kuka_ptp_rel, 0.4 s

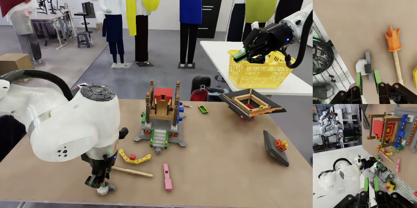R joints 9 -5 -18 -110 56 82 -20, 481 -251 375, -17 86 -48, 9 -47 -88, 12. L joints -38 -32 -14 -166 -1 131 -121, 211 185 52, 4 13 -99, 95 -30 0, 28. Camera -101 18 577, 82 1 -57, 3 -100 2

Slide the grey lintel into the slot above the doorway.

L: PTP_REL {A1 0.60, A2 1.57, A3 -0.32, A4 -1.02, A5 0.28, A6 2.62, A7 -0.06}
L: GRIP(27.9)
